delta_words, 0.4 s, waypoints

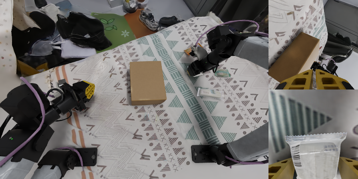R 337 533 270, -1 100 9, 92 -3 38, 54. L -162 400 134, 55 45 70, -2 -84 55, 3. Camera 551, 1 96 29, 100 -1 0

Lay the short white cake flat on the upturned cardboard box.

R left 1 up 1 away 1 close 6 L tipaway 0 open 1
